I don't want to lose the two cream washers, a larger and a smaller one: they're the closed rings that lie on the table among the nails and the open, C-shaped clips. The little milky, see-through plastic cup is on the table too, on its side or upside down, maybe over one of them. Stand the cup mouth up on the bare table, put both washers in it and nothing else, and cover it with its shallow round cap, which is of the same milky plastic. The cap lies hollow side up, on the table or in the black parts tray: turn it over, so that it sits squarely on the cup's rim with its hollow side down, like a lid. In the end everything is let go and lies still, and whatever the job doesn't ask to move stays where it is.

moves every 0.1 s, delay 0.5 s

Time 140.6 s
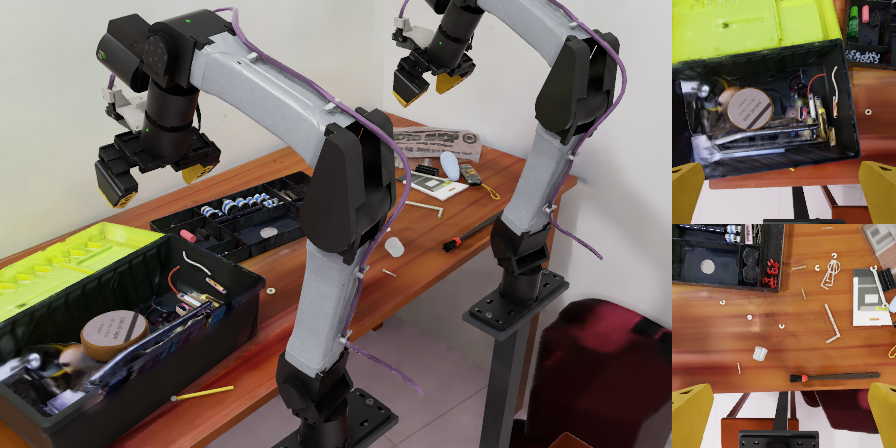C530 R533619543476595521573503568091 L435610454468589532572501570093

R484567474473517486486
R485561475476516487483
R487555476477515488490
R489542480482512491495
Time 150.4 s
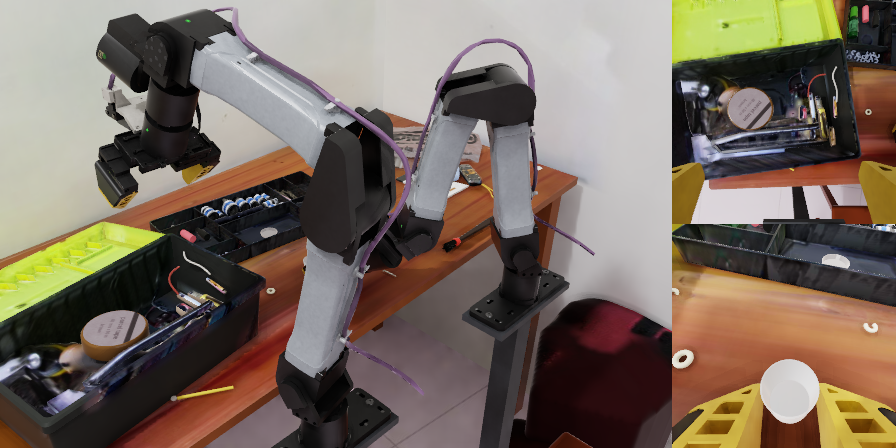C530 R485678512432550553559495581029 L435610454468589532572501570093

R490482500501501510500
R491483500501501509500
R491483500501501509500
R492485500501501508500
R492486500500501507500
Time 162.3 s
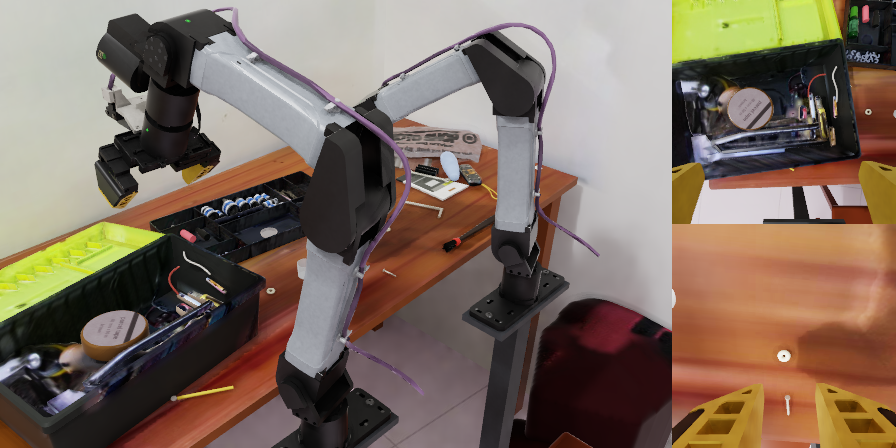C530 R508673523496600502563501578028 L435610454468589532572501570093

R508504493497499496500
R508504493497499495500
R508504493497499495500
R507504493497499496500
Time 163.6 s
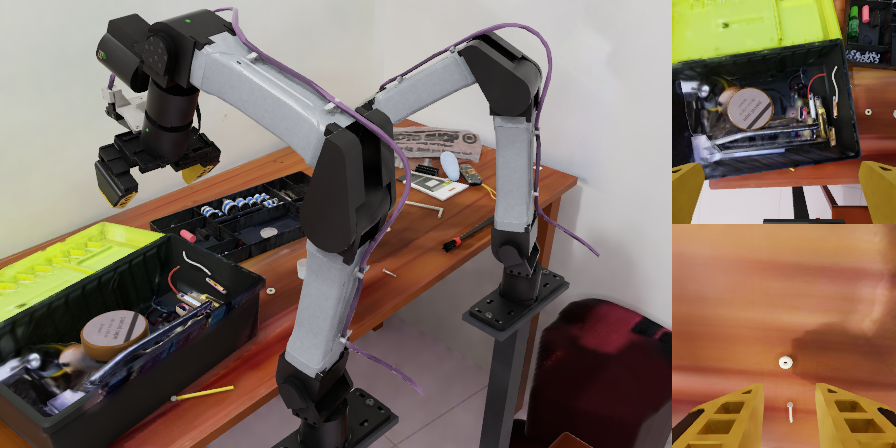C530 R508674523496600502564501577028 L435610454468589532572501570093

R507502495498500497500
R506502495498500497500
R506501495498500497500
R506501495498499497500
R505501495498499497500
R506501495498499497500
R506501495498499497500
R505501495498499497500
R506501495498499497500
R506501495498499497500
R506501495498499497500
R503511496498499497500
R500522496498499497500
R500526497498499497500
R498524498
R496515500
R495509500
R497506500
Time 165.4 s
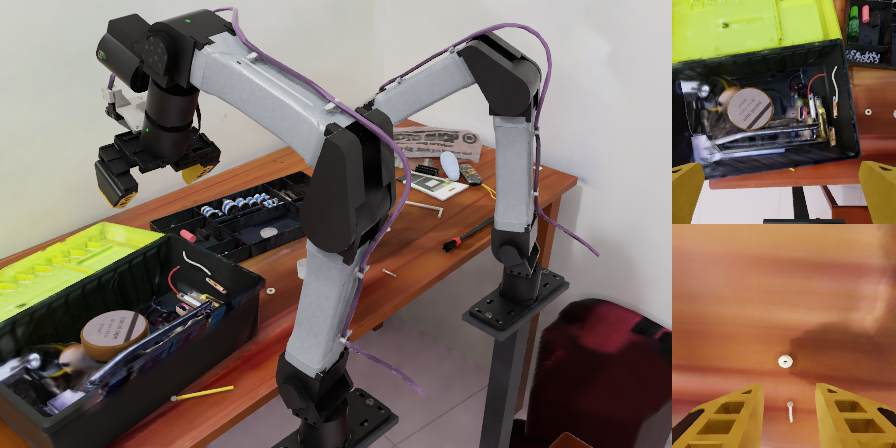C530 R509676522498600501564500577028 L435610454468589532572501570093

R499504499
R500503498
R500503498
R500503498
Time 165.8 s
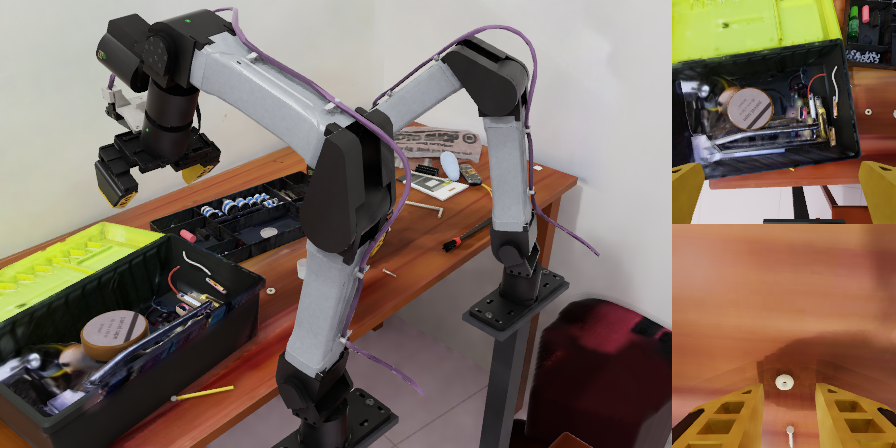C530 R509682522499600500563500577028 L435610454468589532572501570093

R500503498
R501502498
R501502498
R501502498
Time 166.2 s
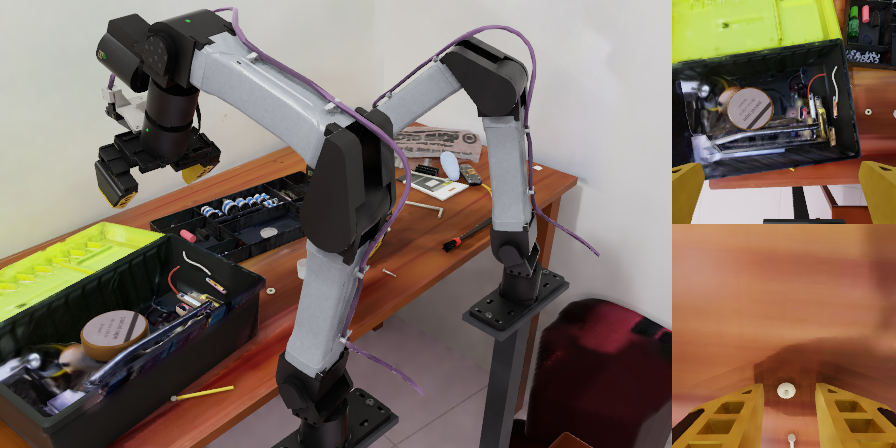C530 R508682522499600501563500577028 L435610454468589532572501570093

R501502498
R501502498
R501502498
R501502498
R500501498
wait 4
R500500499499500500495
R500500499499500500495
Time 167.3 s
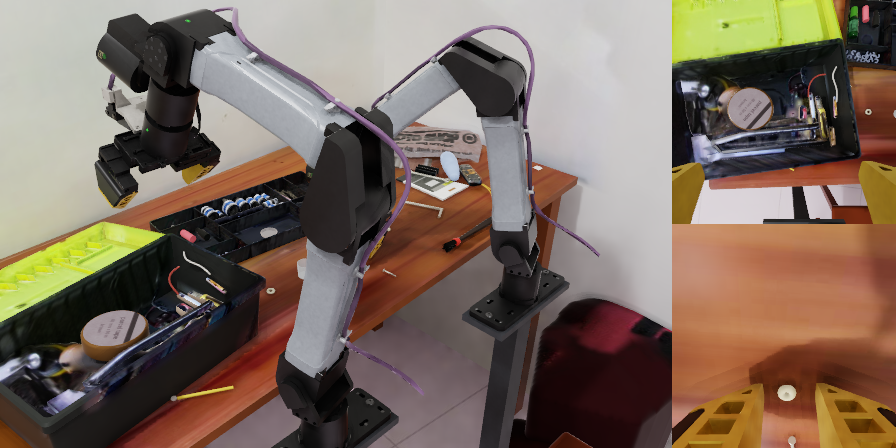C530 R508683522499600500563500578028 L435610454468589532572501570093

R500500499499500500494
R500499500500500501494
R500499500500500501494
R500499500500500500494
R500499499500500500494
R500499500500500501494
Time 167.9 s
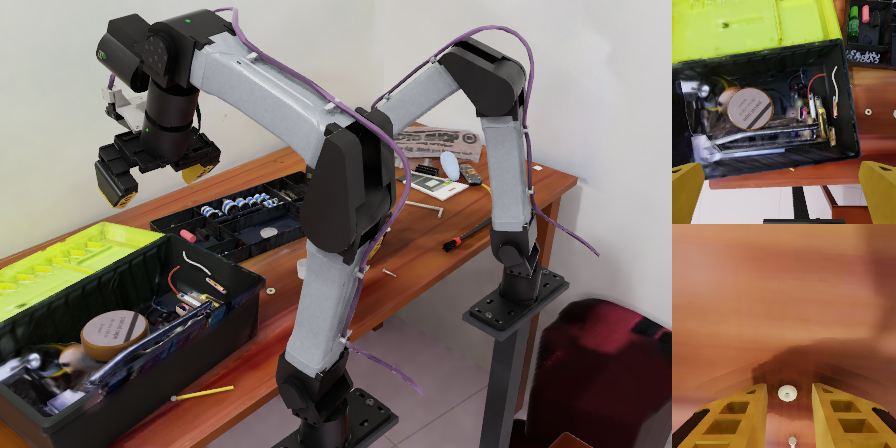C530 R508683522500600500563500578021 L435610454468589532572501570093

R500499500500500501495
R500499500500500500495
R500499500500501500495
R500499500500500500495
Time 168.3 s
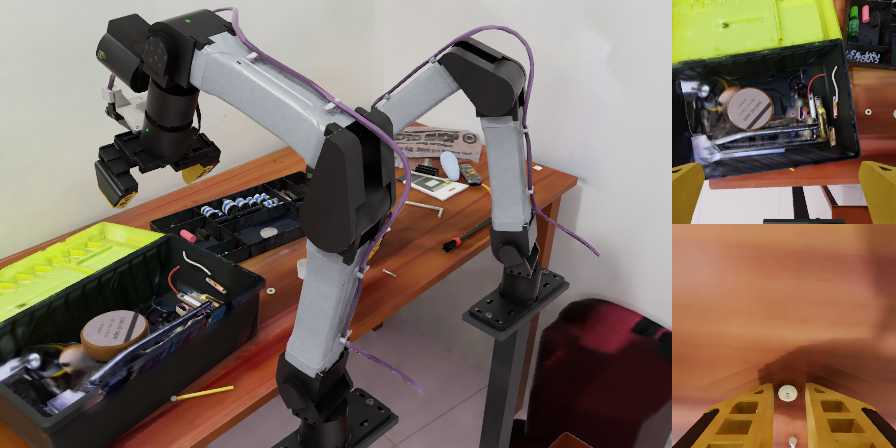C530 R508683522500600500563500578013 L435610454468589532572501570093

R500499500500500500495
R500481500500500502507
R500463500
R494449496500500503500
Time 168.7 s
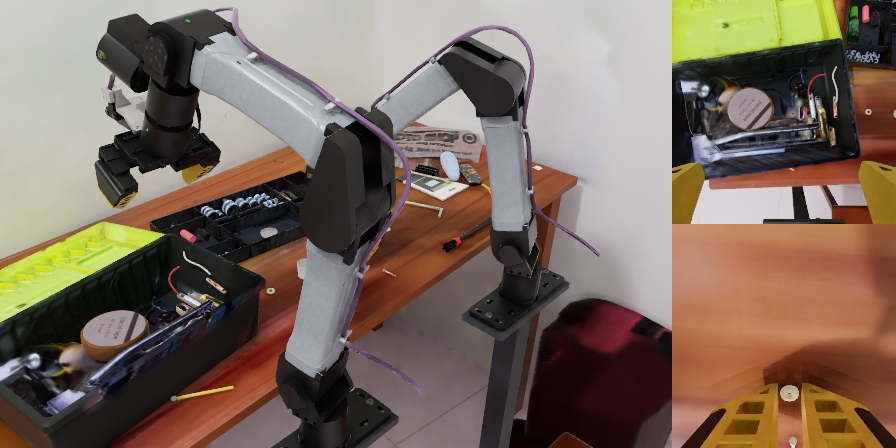C530 R508683522499600500563500578010 L435610454468589532572501570093

R486438494501500504500
R471454484500501501500
R463475475498501495500
R458491472497502493500
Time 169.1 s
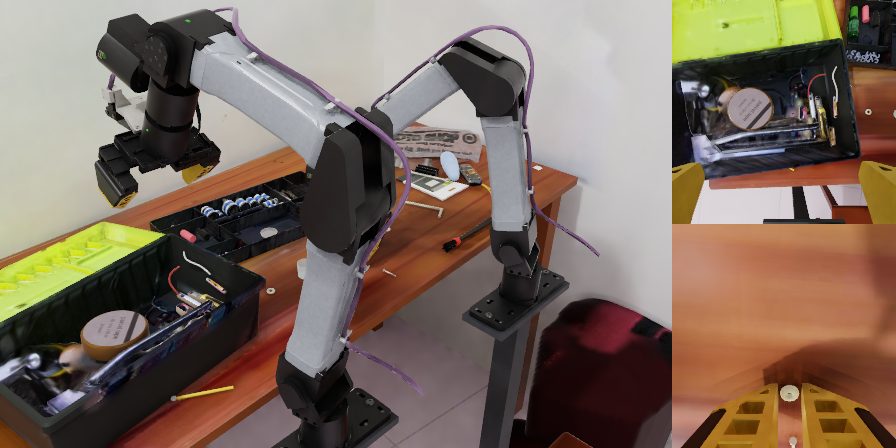C530 R509681522500600500563500578010 L435610454468589532572501570093

R460499474497503493500
R472498482498504495500
R479495488499505498500
R488500495499504500500
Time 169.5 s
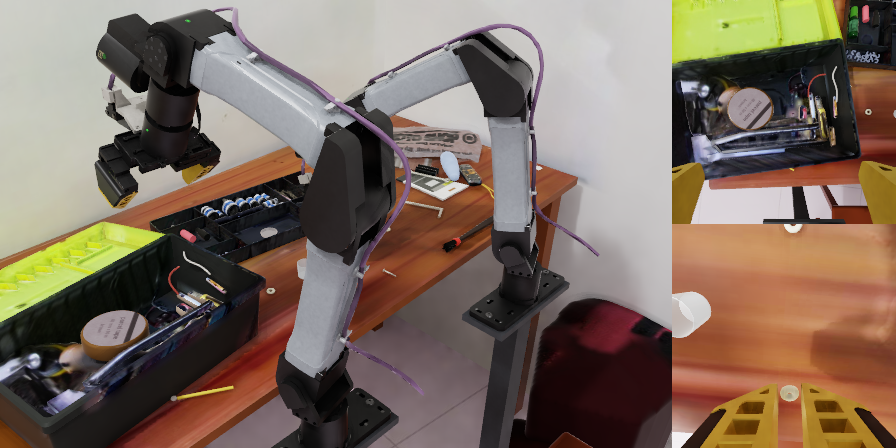C530 R498668518495600502561502579010 L435610454468589532572501570093

R492506499500503501500
R495505500
R495502500
R497501500
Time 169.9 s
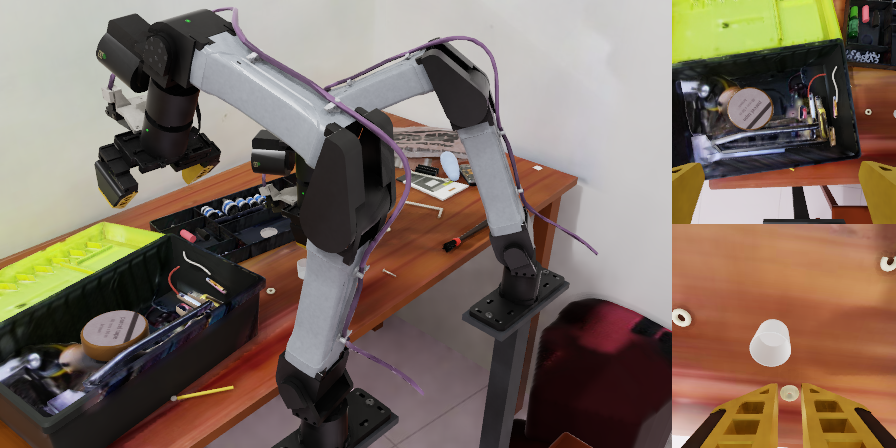C530 R485670511500600500561500579010 L435610454468589532572501570093

R498501500
hold
hold
R499507500
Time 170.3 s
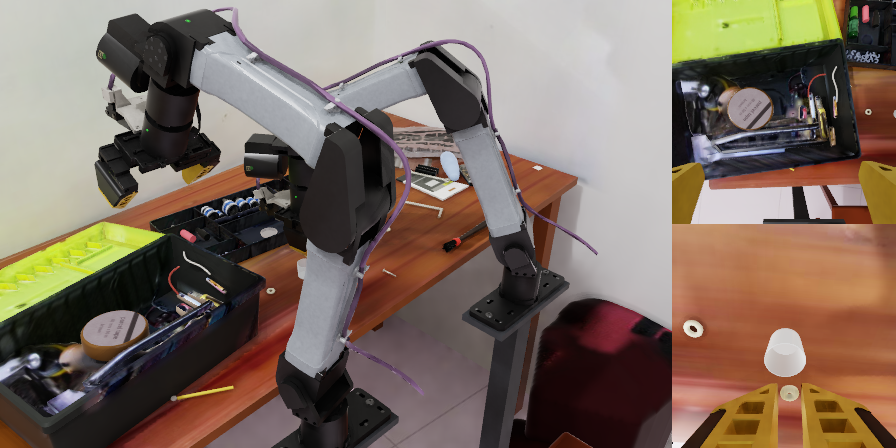C530 R484671511500600500563500578010 L435610454468589532572501570093

R498513500
R499515500
R499513500
R498507500
R497502501
R498501500
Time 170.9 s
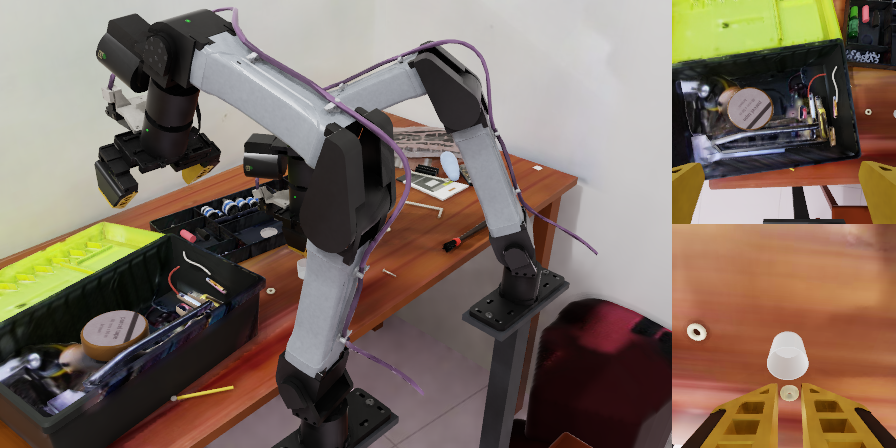C530 R484673511500600500563500578010 L435610454468589532572501570093

hold
hold
R500501500499501500517
R500501500499501500517
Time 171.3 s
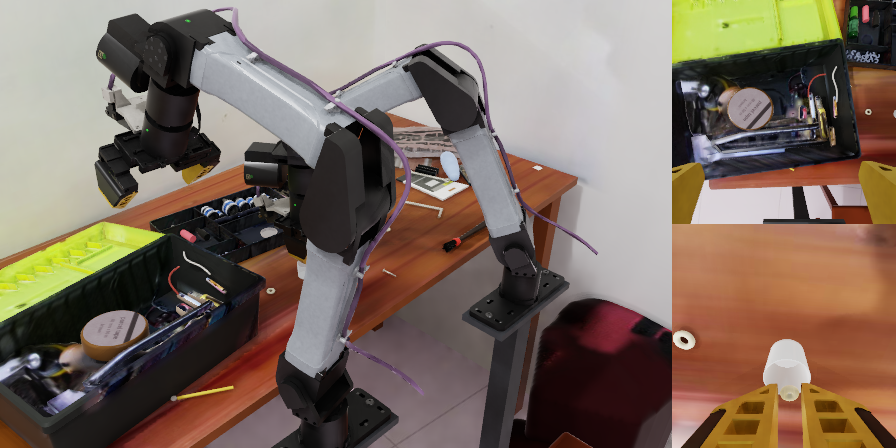C530 R483675511499600500563500578010 L435610454468589532572501570093

R500501500499501500511
hold
hold
hold
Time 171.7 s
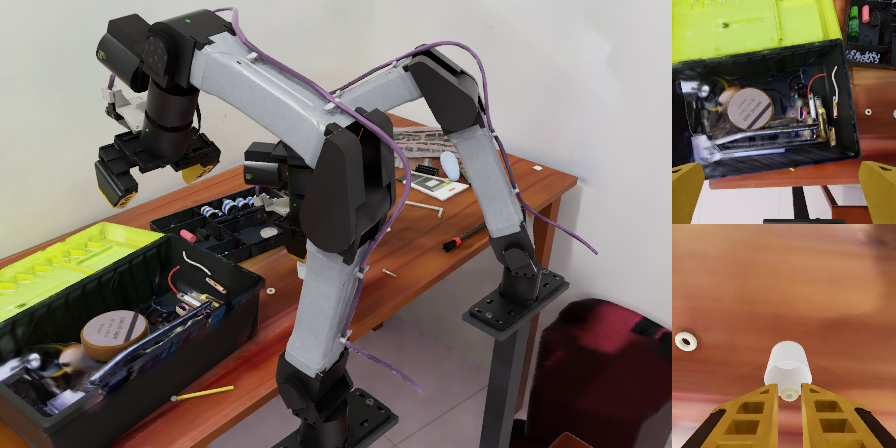C530 R483675511499600500563500578016 L435610454468589532572501570093

hold
hold
hold
hold
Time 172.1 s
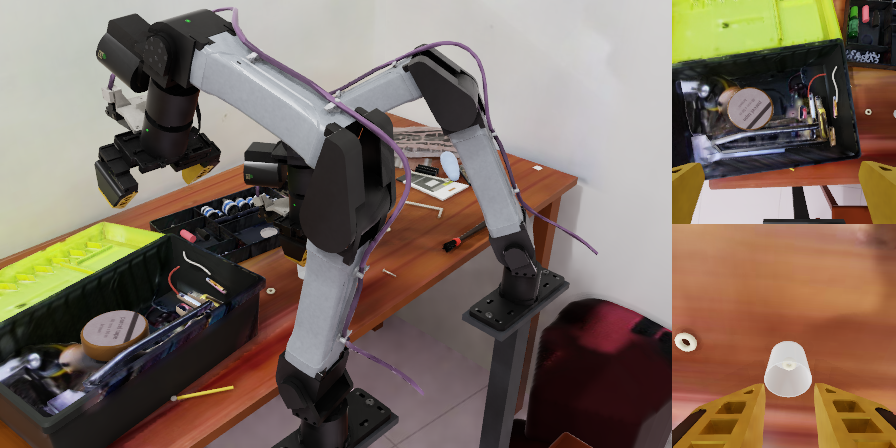C530 R483676511499600500563501577026 L435610455468589532572501570093

R503479503501499502500 L502506503497503501500
R505458506502498504500 L504512506493507502500
R516452516505496509500 L513527519489517502500
R526448527508495515500 L519539530487526502500
R543451538512494518500 L523548539485533501500
R551460545515492519500 L523549543485536502500
R550465545516490520500 L522551546485537502483
R545465545516487523500 L523553546485537502483
R543463546518486523500 L523553546485538502476
R542462546520484523500 L524553546486538502485
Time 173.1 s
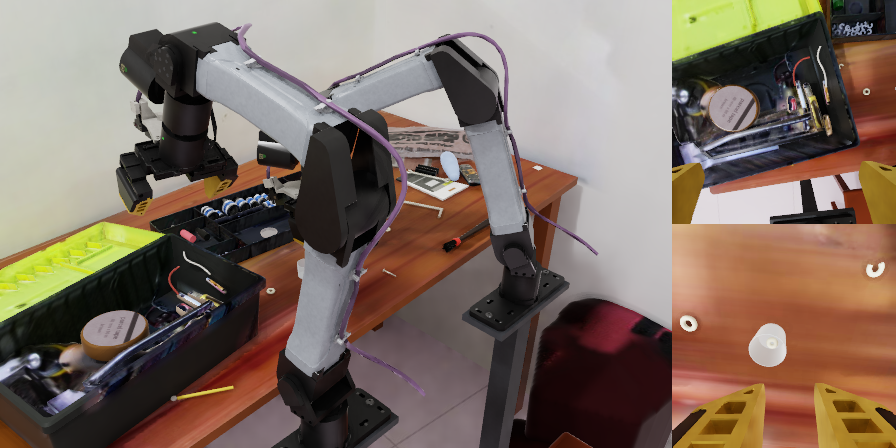C530 R492665516491600502563504578026 L444621462477593528586506550093

R539464543521484521500 L524550550487539502478
R535465539521483519500 L524547552488539502485
R526469531519483516500 L521546546489535502478
R519471525517483514500 L517543542492531503486
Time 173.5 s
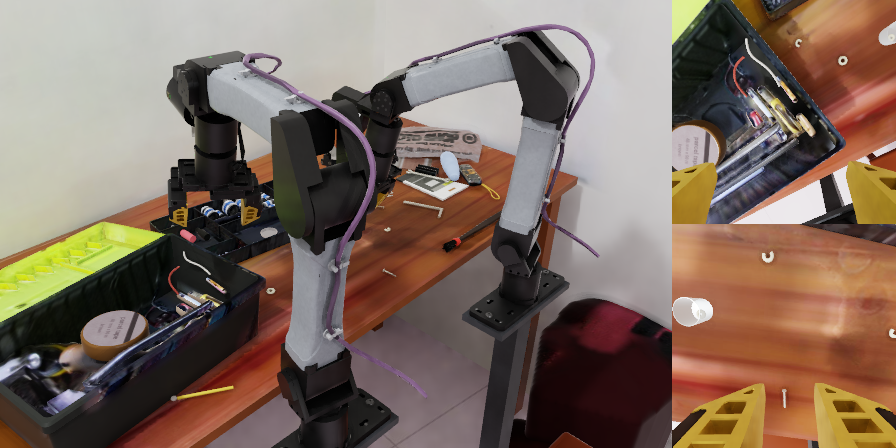C530 R512658530474596513560506579026 L453637477489598519599509511070

R508476515514485511500 L512544524493522502489
R502478509513487509500 L508546511493516501495
R498487506509491505500 L503539503495509501500
R497495506506495501500 L501535497496506501500
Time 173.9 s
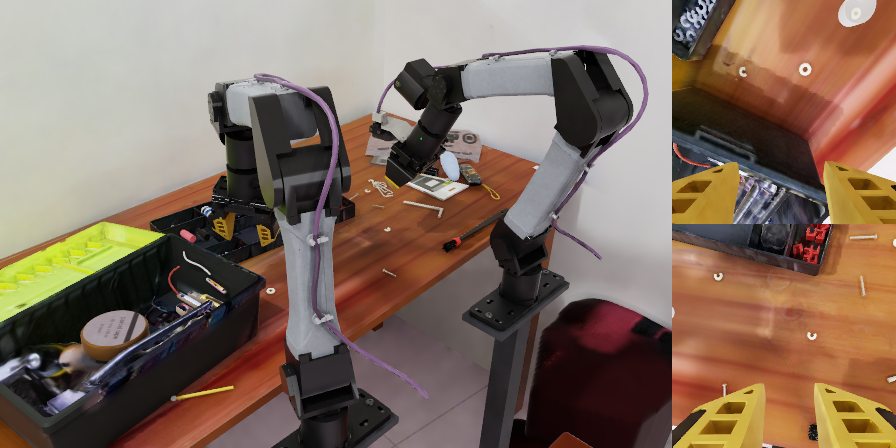C530 R529651544458587524557504582026 L463654493496600507596506471042

R498497506505497500500 L501526497497504501500
R498496506505498501500 L501520498498503500500
R498493506506498501500 L502514499498502498500
R498492505506498501500 L504512497498501495500
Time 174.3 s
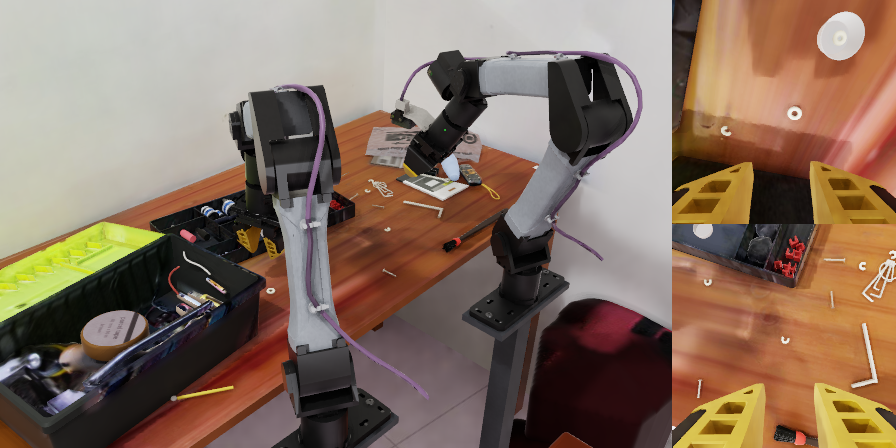C530 R532648548451583525549503587026 L466667499496600503589505454031

R498492505506498501500 L504511495497501495500
R498492505506498501500 L506510494497501495500
R498492505506498501500 L506510494496501496500
R498492505506498501500 L505510493496501496500
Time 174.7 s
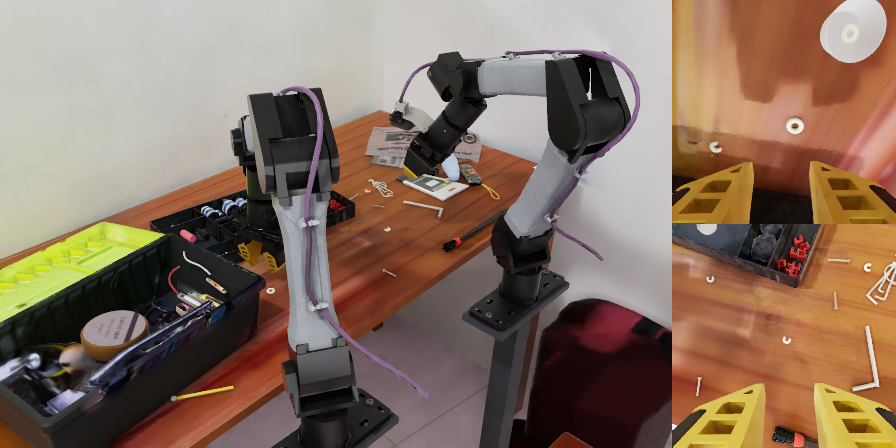C530 R532649548451584524549504587026 L466671500495600504588506453031

R498492506506499501500 L505510493496501496500
R499492506506499501500 L505510493496501496500
R499492506506499501500 L505510493496501496500
R499493505505499501500 L505510493496501496500
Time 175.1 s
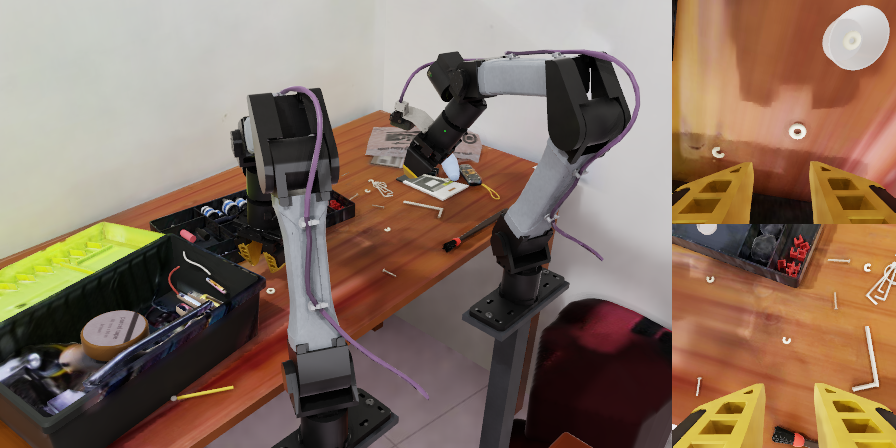C530 R532649548451584524549504587026 L466672500496600504588506453031

R499493505505499501500 L504509494497501497500
R499493505505499501500 L503506495497500498500
R499493505505499501500 L501502497
R499493504505499501500
R499493504505499501500
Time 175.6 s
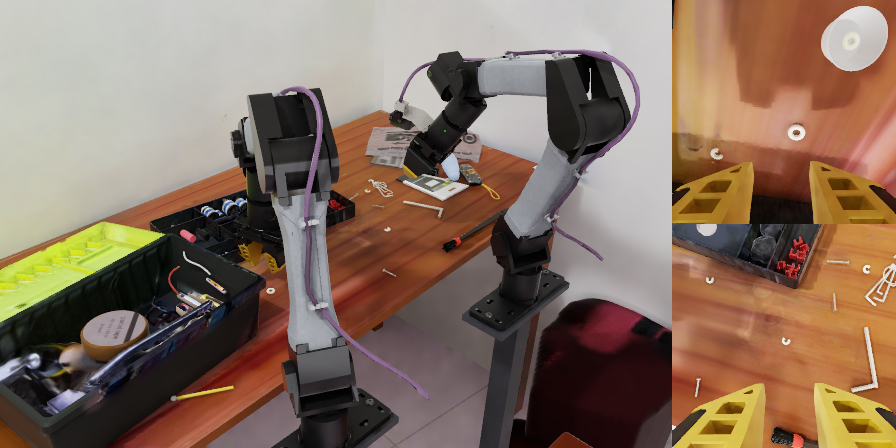C530 R532649548451584524549503587026 L466673500497600503588504452031

R499493504505499501500
R499494503504499501500
R499494503504499501500
R499494503504499501500
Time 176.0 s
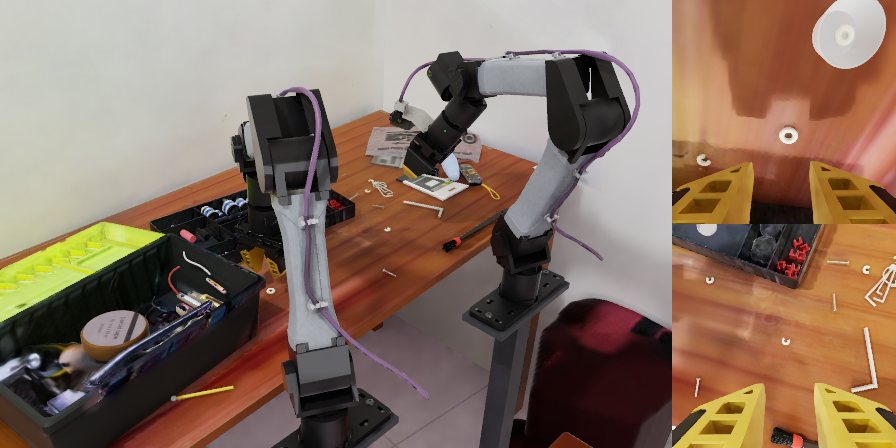C530 R532649549451583525548503588026 L467674499498600502588502452031

R499494503504499501500
R499494502504500501500
R499494502503500501500
R500494502503500501500
R500494503503500501500
R500494502503500501500
R499494502503500501500
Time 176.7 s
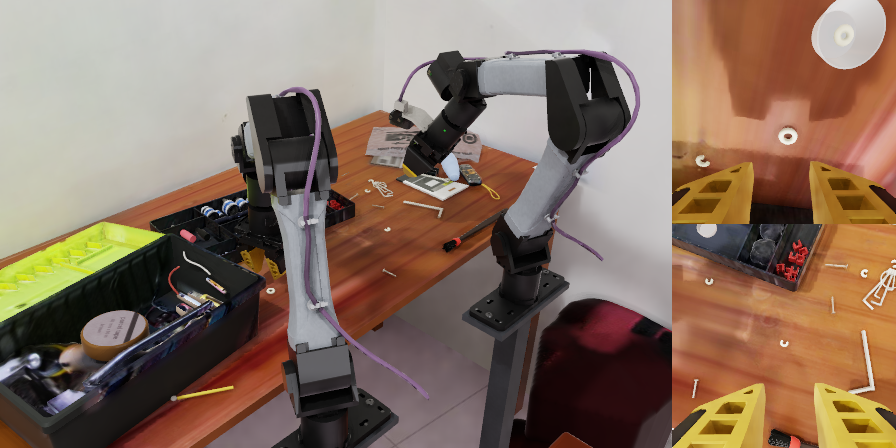C530 R532649549450583525548502588026 L467674499498600501588502452031

R499494502503500501500
R500495502503500501500
R500494502503500501500 L503510502
R500494502503500501500 L508522502501498500500
R499494502503500501500 L508527502
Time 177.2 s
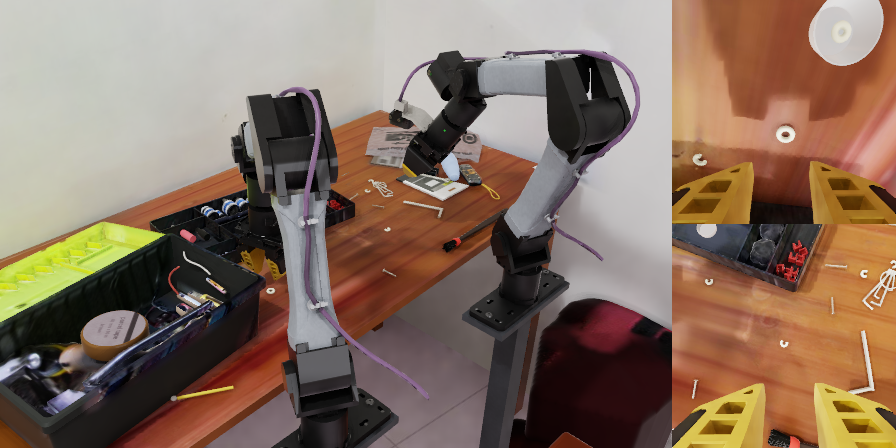C530 R532649549450583525548502588026 L467674498499600501588501452031

R499494502503500501500 L507529502
R500494502503500501500 L505521505
R500494502503500501500 L504514507504501501500
R500494502503500501500 L502509506504502501500
R499494502503500501500 L500507504503503500500
R499494502503500501500 L501507502502502500500
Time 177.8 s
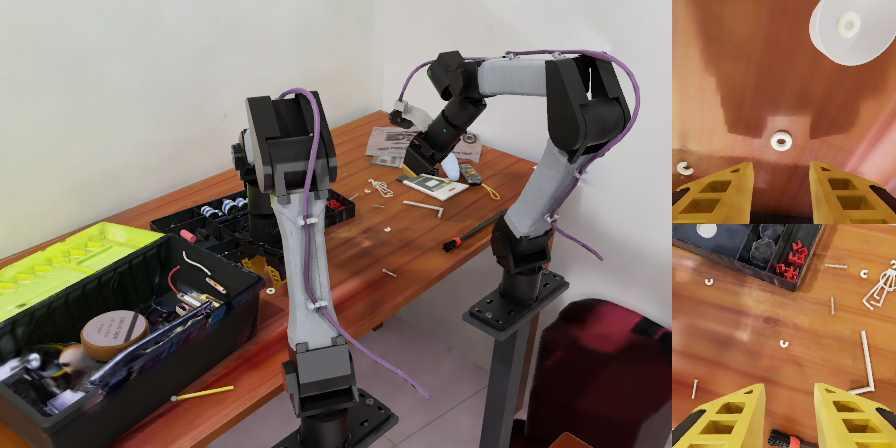C530 R532649549450583525548502588026 L468680497499600498589500454031

R500494502503500501500 L502506502502503500500
R500494502503500501500 L502506502
R500494502503500501500 L502506502
R499494502503500501500 L502506502
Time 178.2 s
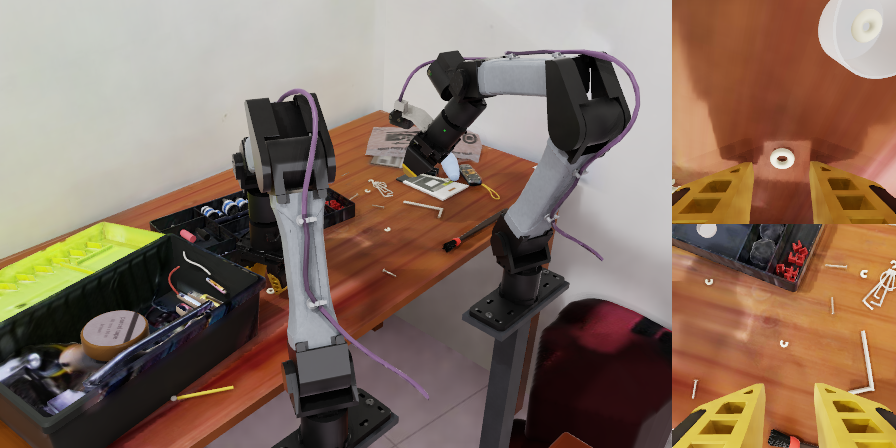C530 R532649549450583525548502588026 L467682498499600500589501454031

R499494502503500501500 L502506501
R499494502503500501500 L502505501
R500494502503500501500 L501503501
R500494502503500501500 L501502502
R500494502503500501500 L501502502
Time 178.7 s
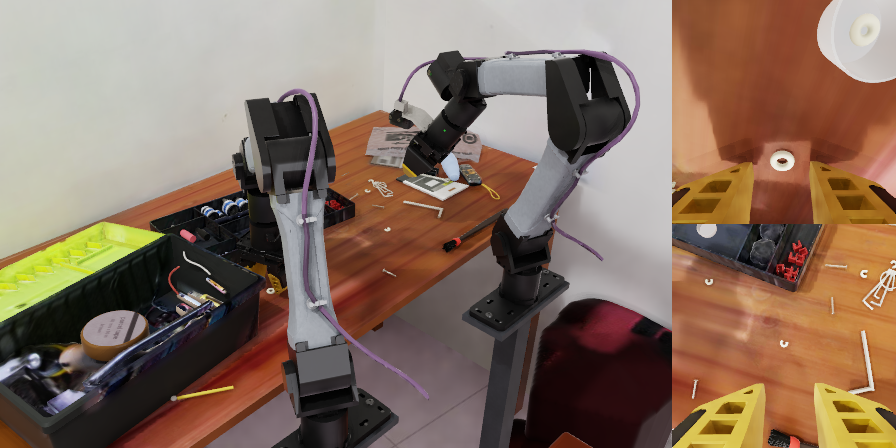C530 R532649549450583525548502588026 L468682498500600500589501453031

R499494502503500501500 L502502501
R499494502503500501500 L502502501
R500495502503500501500 L502502500
R500495502 L502502500
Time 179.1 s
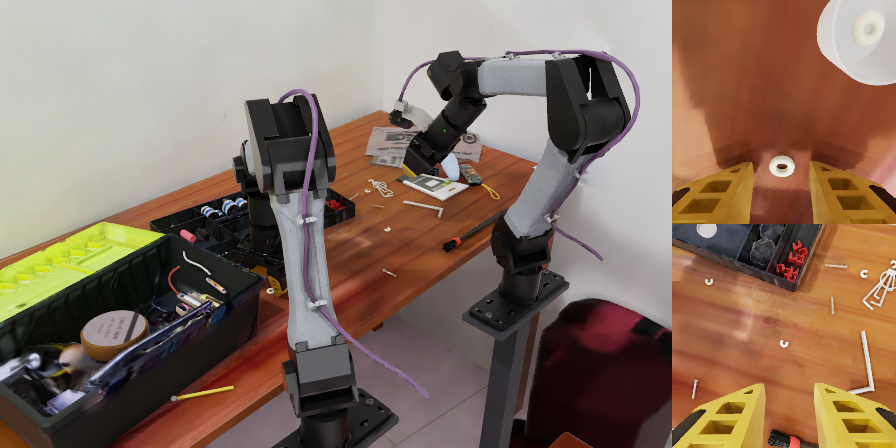C530 R532649549450583525548502588026 L468683498499600501588501453031

R500495501 L502502500
R500496501 L502502500
R500496501 L502502500
R500496501
R500497501
R500497501
R500496501
R500497501
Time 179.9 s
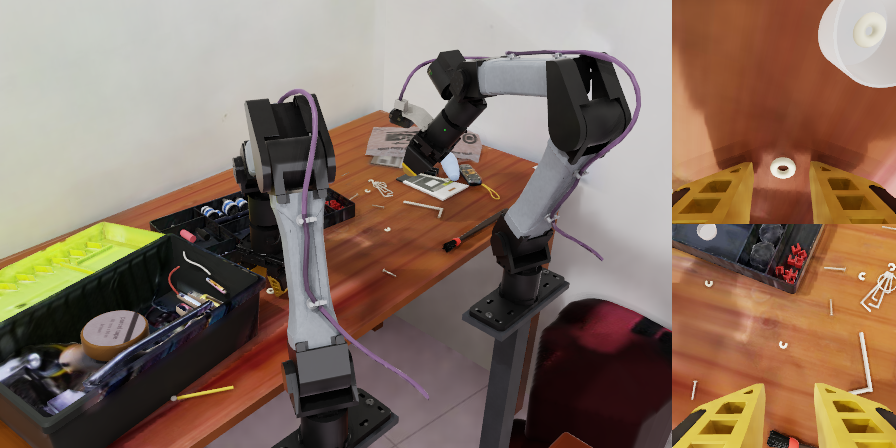C530 R532648549450583526548501588026 L468683498499600501588501453031

R500497501
R501497501
R501497501
R500497501
R500497500
R500497500 L500501498
R500497501 L500502499
R500497501 L500502499499500500495
R500497501 L501502499499500500495
R501497501 L500501499499500501494
R501497501 L499501500499500501494
R500497501 L498501500500500502494
R500498500 L498501500500500502494
R500498500 L498501500499500502494
R500498501 L498501500499500502494
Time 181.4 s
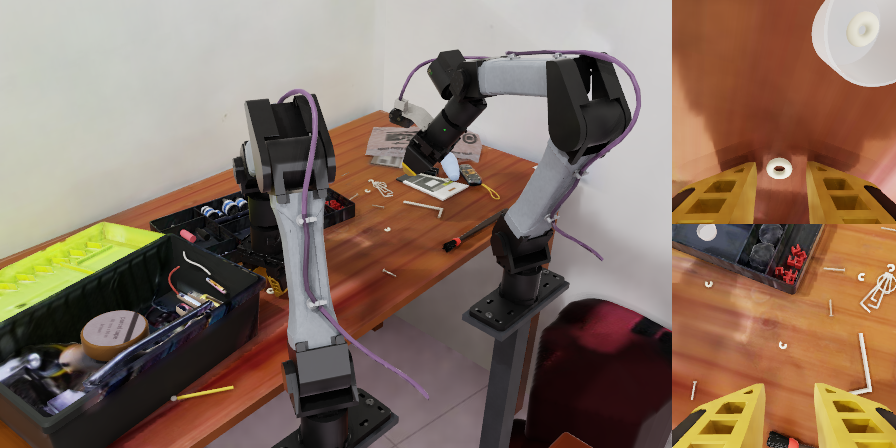C530 R532648549450582526548501588026 L468683498501600501588500452025

R500498501 L497501500499499502494
R501498501 L497501500499499502495
R501498501 L497501500499500502495
L497501500500500502495
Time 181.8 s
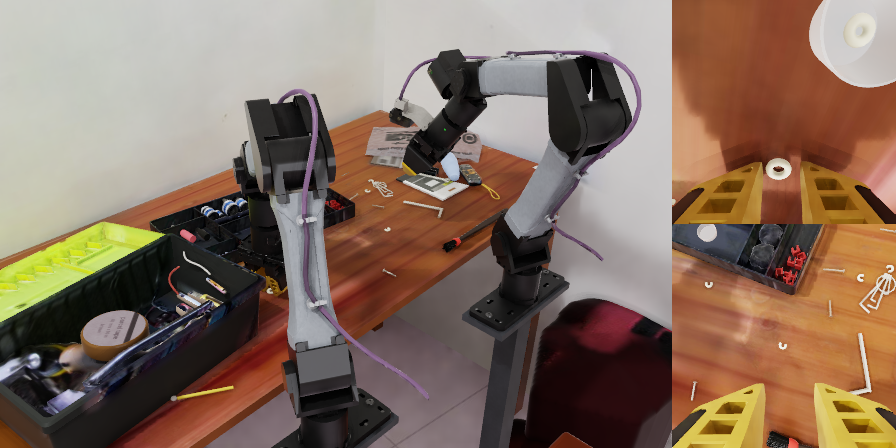C530 R532648549450582527548501588026 L468683498501600501588500452016

L497501500500500502507
L497479500501500502500
L498457499502499503500
L508442507503499503500
